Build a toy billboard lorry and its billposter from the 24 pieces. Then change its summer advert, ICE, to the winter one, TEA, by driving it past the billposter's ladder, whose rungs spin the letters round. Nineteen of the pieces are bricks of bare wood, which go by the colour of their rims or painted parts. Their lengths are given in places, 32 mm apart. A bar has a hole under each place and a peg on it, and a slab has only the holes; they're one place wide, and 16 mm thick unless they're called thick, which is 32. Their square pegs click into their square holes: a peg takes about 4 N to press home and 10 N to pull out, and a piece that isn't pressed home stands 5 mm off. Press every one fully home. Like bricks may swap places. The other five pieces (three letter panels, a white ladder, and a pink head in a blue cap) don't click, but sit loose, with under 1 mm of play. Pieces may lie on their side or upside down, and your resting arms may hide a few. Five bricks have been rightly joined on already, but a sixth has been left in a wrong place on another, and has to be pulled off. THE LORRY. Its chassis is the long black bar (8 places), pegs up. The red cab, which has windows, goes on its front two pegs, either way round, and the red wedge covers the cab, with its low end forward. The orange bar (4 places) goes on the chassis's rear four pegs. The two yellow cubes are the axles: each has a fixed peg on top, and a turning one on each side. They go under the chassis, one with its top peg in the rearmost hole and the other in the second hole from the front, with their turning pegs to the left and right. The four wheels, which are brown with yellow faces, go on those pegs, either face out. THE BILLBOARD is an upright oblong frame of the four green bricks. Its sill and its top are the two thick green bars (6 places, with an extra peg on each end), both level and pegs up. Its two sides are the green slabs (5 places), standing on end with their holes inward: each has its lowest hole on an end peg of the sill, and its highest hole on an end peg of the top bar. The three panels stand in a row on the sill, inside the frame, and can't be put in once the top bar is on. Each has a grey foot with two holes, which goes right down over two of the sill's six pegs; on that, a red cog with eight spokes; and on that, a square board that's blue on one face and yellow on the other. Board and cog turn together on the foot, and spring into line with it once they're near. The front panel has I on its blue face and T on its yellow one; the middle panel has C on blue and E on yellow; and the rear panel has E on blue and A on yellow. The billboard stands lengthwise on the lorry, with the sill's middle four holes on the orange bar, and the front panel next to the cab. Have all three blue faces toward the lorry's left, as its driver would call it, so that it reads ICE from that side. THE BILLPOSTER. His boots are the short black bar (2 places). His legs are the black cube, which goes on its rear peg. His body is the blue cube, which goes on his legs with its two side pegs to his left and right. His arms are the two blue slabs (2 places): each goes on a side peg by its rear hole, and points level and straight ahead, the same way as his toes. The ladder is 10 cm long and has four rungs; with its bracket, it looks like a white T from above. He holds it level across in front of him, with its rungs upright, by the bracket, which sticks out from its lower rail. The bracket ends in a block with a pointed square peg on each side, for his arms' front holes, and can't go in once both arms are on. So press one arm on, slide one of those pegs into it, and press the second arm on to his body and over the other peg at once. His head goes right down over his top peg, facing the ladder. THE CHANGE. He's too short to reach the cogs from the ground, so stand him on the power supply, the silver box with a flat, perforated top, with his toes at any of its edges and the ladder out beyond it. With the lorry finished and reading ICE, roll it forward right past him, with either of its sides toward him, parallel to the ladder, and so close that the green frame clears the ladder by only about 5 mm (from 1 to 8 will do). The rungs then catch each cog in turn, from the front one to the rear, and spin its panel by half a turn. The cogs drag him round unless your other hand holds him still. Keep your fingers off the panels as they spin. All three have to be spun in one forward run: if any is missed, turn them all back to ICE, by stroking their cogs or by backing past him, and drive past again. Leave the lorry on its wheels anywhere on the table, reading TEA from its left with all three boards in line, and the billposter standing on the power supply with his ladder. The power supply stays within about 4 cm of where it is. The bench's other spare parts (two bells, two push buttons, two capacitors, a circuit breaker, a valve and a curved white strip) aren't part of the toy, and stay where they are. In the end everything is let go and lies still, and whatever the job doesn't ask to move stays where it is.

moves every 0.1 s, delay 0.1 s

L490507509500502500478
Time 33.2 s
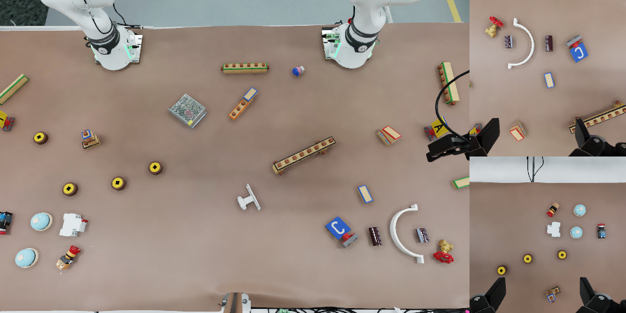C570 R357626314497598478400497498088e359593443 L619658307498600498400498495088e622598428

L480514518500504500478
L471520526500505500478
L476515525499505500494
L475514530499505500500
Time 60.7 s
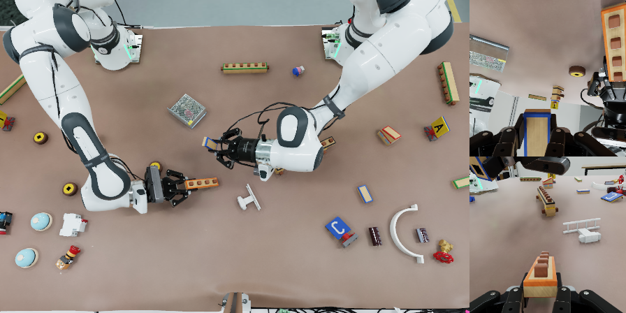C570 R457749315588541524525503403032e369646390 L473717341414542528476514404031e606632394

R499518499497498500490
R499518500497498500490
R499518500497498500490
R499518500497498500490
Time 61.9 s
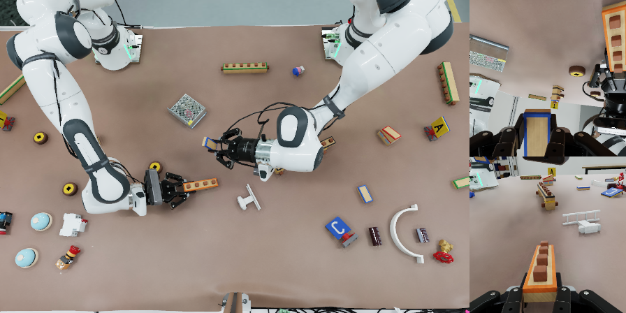C570 R455754315588541524526502403032e368651388 L473717341414542528476513404031e606632394

R502509502
R503507502
R503505502
R503502501
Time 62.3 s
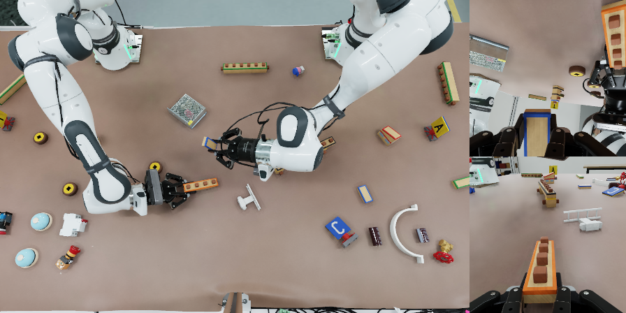C570 R455756315588541524526500404032e368652388 L473717341414542528476513404031e606632394

hold
R499497499
R497497499
R497497499
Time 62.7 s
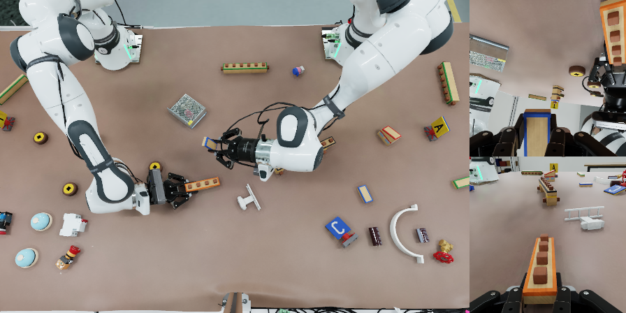C570 R456757315588542524527500404032e369652388 L473717341414542528476514404031e606632394

R497497499
R497497499
R497497499
R498497500
R499497501
R500497501
R501497502
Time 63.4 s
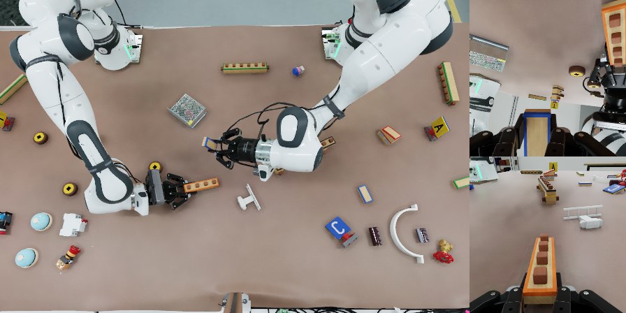C570 R455757315587542524526500404032e369652388 L473717341414542528476514404031e606633394

R501497502501500500514
R501497502501500500508
R501497502501500500508
R501497502501500500505
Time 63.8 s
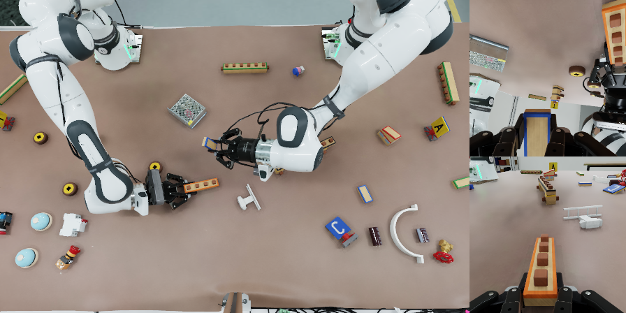C570 R455757315587542524526500404038e369652388 L473717341414542528476514404031e606633394

R501497502
R501498502
R501498503
R501499503
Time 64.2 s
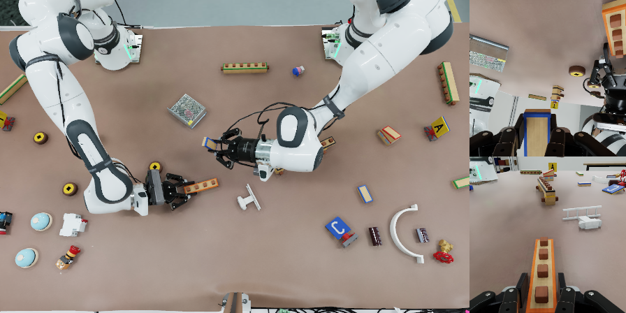C570 R456756314587543524526500403039e369651388 L473717341414542528476514404031e606633394

R501499502
R500500501
hold
hold
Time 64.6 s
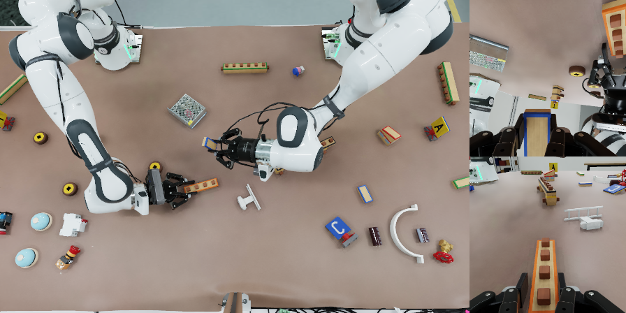C570 R456756315587542524526501404039e369651388 L473717341414542528476514404031e606633394

hold
R489494497
R478489494
R468484491
R462481489
R459478492501500501500
R458477496502500502500
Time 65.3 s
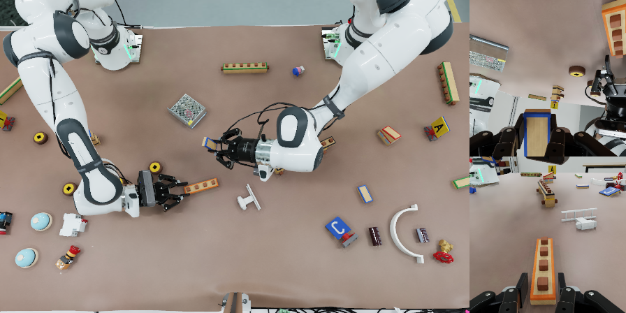C570 R448752312588542523526500403039e366648389 L473717341414542528476514404031e606633394

R461473506504502506526
R465469514506503510526
R467466520507504513526
R477473519505503511514
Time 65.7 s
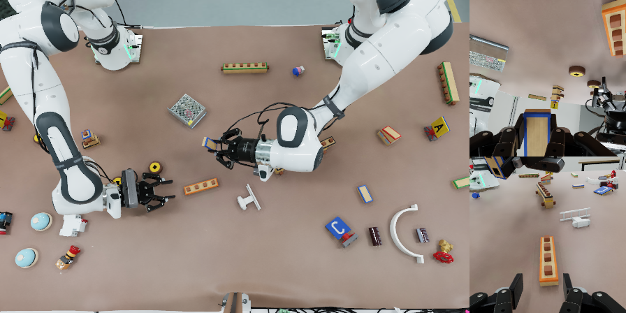C570 R437744312587545523522506403058e362641391 L473717341414542528476514404031e606633394

R476473520505504512500
R474475520506505513500
R470474520506506515500
R477481515504505512500
